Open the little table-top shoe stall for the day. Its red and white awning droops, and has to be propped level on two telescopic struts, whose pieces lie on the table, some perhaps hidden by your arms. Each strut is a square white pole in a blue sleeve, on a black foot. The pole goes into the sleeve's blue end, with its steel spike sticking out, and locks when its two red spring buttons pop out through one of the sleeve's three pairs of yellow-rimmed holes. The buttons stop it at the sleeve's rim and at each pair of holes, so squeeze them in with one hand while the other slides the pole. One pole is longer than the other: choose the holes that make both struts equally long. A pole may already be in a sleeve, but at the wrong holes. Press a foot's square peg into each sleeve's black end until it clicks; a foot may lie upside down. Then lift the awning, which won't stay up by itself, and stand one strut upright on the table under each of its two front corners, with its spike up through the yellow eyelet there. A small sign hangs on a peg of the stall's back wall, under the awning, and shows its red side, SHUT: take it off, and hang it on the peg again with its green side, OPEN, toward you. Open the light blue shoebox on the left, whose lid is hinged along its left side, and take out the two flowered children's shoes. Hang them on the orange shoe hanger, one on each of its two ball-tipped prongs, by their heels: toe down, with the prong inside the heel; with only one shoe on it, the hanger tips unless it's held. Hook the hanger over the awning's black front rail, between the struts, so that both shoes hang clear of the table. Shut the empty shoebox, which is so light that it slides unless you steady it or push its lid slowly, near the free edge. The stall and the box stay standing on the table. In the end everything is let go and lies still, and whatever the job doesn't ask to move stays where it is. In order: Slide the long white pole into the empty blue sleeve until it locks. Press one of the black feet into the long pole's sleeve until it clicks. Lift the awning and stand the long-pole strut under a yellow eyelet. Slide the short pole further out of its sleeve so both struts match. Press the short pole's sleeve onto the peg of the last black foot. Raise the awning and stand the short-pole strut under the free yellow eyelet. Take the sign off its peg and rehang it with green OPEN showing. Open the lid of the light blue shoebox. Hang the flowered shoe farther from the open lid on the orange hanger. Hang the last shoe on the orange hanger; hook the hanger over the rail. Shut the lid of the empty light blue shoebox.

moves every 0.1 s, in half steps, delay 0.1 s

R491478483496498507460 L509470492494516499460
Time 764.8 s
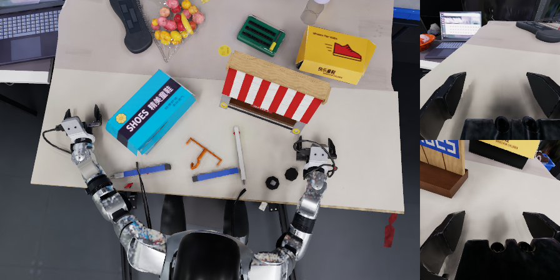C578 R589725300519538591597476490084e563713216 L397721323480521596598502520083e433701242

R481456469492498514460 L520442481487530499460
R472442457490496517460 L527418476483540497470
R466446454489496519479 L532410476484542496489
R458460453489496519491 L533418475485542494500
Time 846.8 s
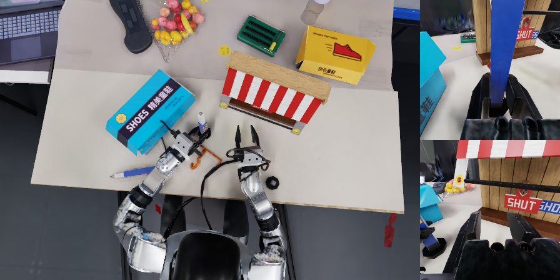C578 R528706305491502600600499509037e550718221 L500714305568511573573499432017e440712234

R493488561 L494518499495498504490
R498498565 L493518501494498506490
R499502559 L494516499495498504490
R499496550 L496518500494498503490
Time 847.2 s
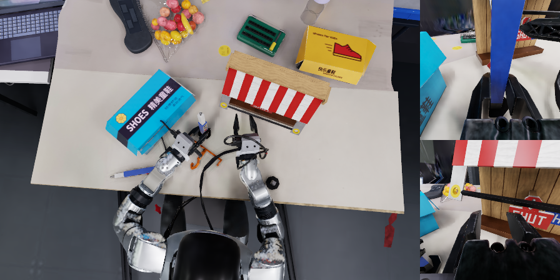C578 R526704316491502600600499509037e548716228 L500714305568511573573499432017e440712234

R499484522 L496516500495498504490
R497472501 L494518499495498504490
R489458471 L494516499495498504490
R483442453 L494516499495500504490
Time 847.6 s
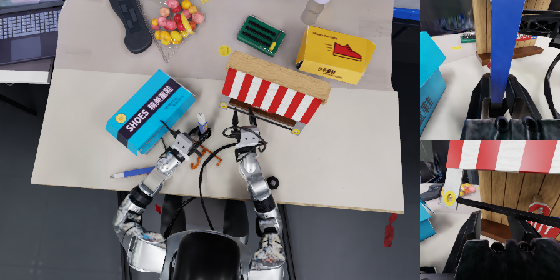C578 R525702317491505600600498509037e547715232 L500714305568511573573499432017e440712234

R481426448 L496514500493500505490
R483428449 L496512500494498503490
R485428457 L494506499494498506490
R487422463 L494498499495498504490
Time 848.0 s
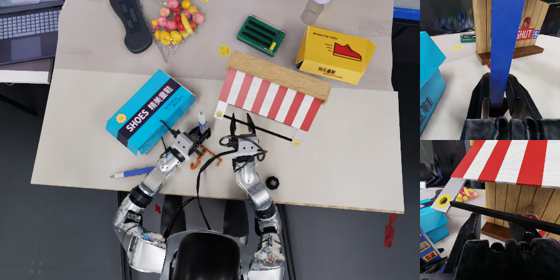C578 R523689308492502600600499508037e545713234 L500714305567512573574499432017e440712235

R491424472 L498494499
R494428478 L502488501
R498456487 L501490503
R501466494 L506490501500502500490
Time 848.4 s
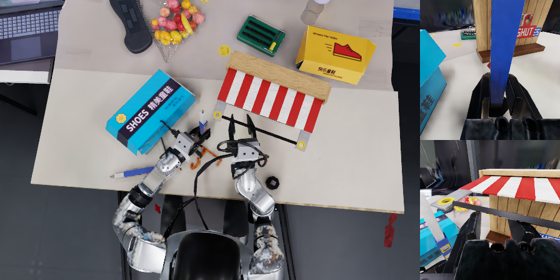C578 R521675304491500600600500509037e539708243 L500715304566516573574499433017e440711235

R503466499 L513490501
R499458502 L518492501503504499490
R499472502 L519492499
R496484503495498497500 L521492500
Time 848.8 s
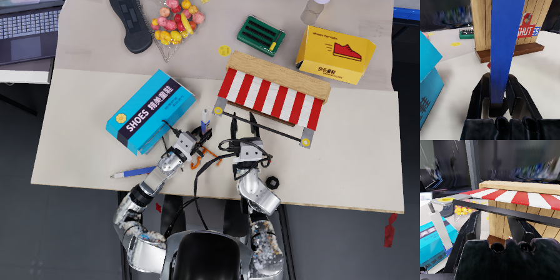C578 R522669304493501600600500507037e535703248 L501715304567517572574499432017e441711236

R492486502 L522492501503504499490
R492486502 L523492499
R490492501 L515492502
R492496502 L515492502
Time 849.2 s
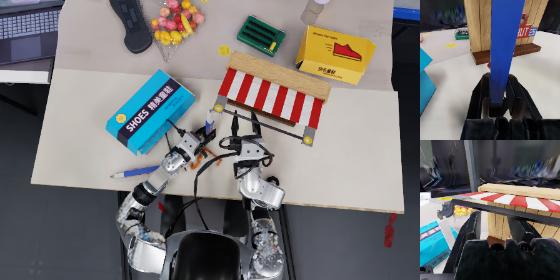C578 R522666304493502600600500507037e536699250 L505715304568517571573499431017e442712237

R493496501e522494501 L518492501503504499490
R492496502e529494502 L521494500
R488498500500494500500 L520494502
R486500501499494502500 L513494501
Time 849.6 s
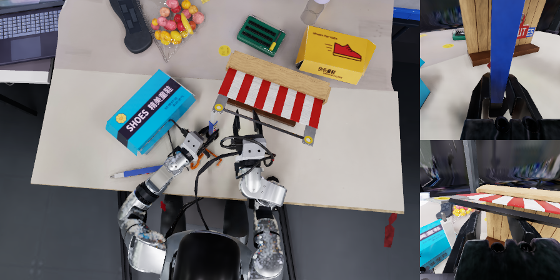C578 R522666304493502600600500507037e539699251 L508715304569517570572499430017e444712238

R493502501 L506494501
L503494502
L504494500
L504494500
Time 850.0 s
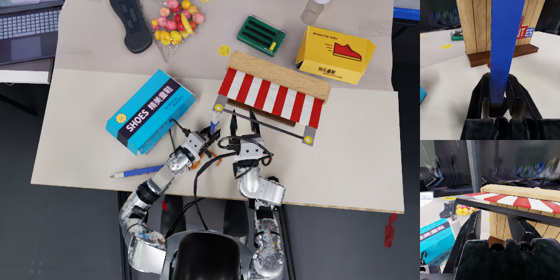C578 R521666304491502600600500509037e539699251 L508715304569516570572499430017e444712239

L502494501
L502494501
L502494501
L502494501
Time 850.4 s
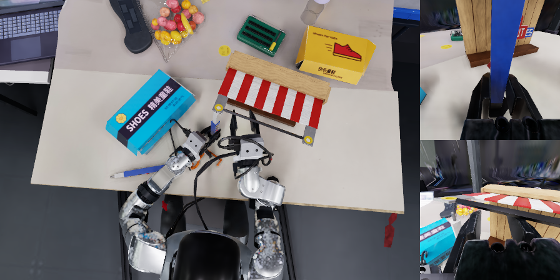C578 R521666304491502600600500509037e540699251 L509714304569516570571499430017e444712239

L502494501
L500494500
L500494500
L500496500
L500496500
L500496500
L500496500
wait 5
L500502500
L501504498
L501504498
L501506498
L501506498
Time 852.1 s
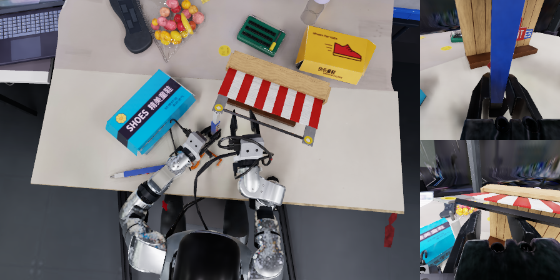C578 R521666304491502600600500509037e540699251 L509714304569516570571499430018e445712239

L501506498
L500506500
L500504500
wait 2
L500502500500502500520
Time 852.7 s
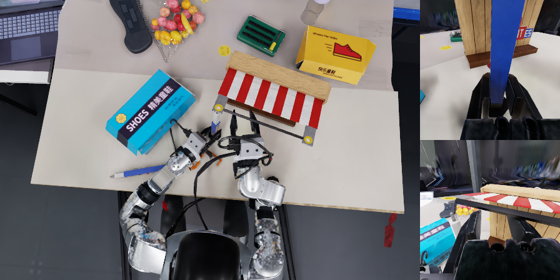C578 R521666304491502600600500509037e540699251 L509714304569516570571499430018e445712239

L500502500500502500520
L500502500500500500515
hold
hold
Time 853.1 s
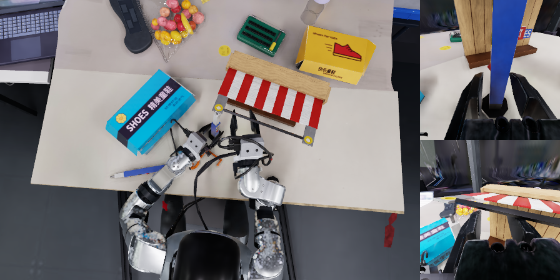C578 R521666304491502600600500509037e540699251 L509714304570515570571499430036e445712238

hold
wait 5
R499512497 L487498486500500500509
R499524497 L474496474500500500509
R497524496 L467490470500500500506
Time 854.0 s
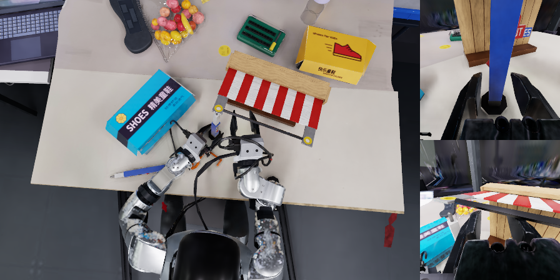C578 R521668304491503600600500509037e541700250 L508715302570516570571499429041e444712237

R497516496e531512485 L468482475
R497508498e534504489 L475484479
R497512498 L482488487
R490514497 L488492493
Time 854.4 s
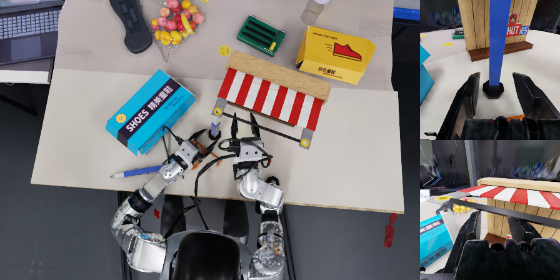C578 R522671304492502600600499508037e545703247 L503714297570516570571499429044e439711232

R497512498 L492494498
R500506500 L493496501
R502508501 L496494503
R502512501 L496496503
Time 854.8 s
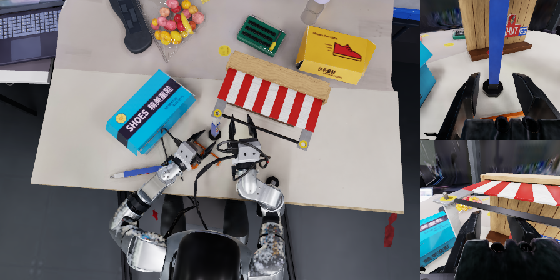C578 R521674304491503600600500509037e547704245 L502714297570516570571499429044e438711232

R502512501 L496498503
R502508501 L496498503
Re512500495 L496498503
Re510496499
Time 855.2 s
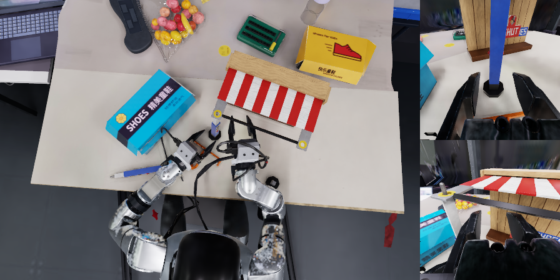C578 R521676304491503600600499509037e547706243 L502713297570516570571499430044e438711232

hold
hold
hold
hold
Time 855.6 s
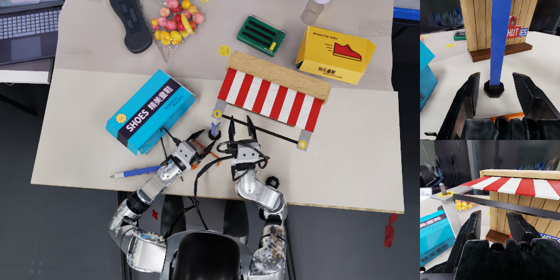C578 R521676304491502600600499509037e549706243 L502713297570516570571499430044e437711231

hold
R504506472500498500500 L480488482498504503484
R505512446 L460476461496506507484
R503516430499496497500 L453466448496508507490
R498514446497486494500 L455466445495514509500
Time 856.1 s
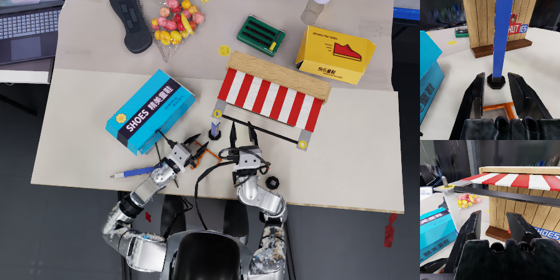C578 R522678297491503600600500509037e550707240 L495711292570521568570501428029e431705228

R496518463492478489500 L451472445492518514500
R498520476490476490500e552488481 L447478447492518518500
R493522480490474490500e555486480 L447476447492518518500
R492522482489472491500 L444476448492518518500
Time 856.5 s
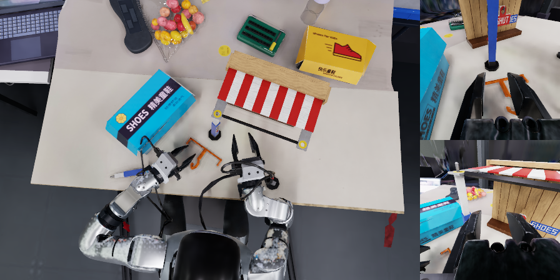C578 R522681292481507598598494519037e554708237 L487709283573531560563502422029e423696221

R491518483488472493500 L446474453493518517500
R494520483487472490500 L440476459496518516500
R495524484485470489500 L434482463496520519500
R499522486487474490500 L438488472496516519500e498464462
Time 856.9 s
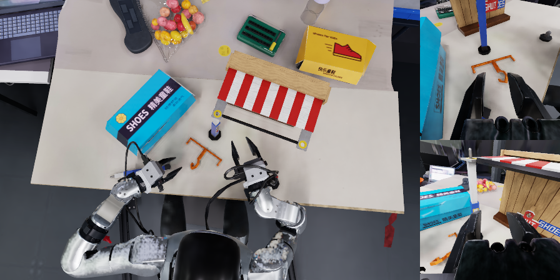C578 R521684289463516592592491538037e563704234 L476707272576545546551501414029e419684211

R499522486487474490500e537480475 L430496481498514520500e500472472
R500524484488472489500e538478473 L424504485496514519500
R501520487489478491500 L430508490496510516500
R501518489491478492500 L427516496494510515500
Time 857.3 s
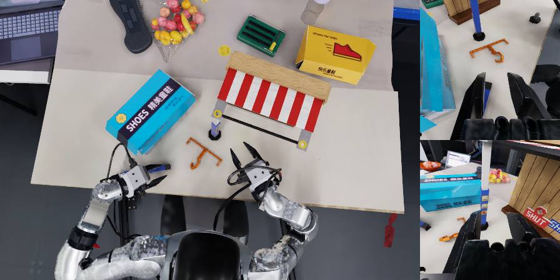C578 R519688286449526582583489555037e569701230 L465707268576554537542504409029e419680207

R502520488489476491500 L421524497493512517500
R507520492490480490500e526476482 L424526501493510517500
R508520491488480489500e529472482 L425530499491510516500
R504522489488476489500 L420530499491512516500
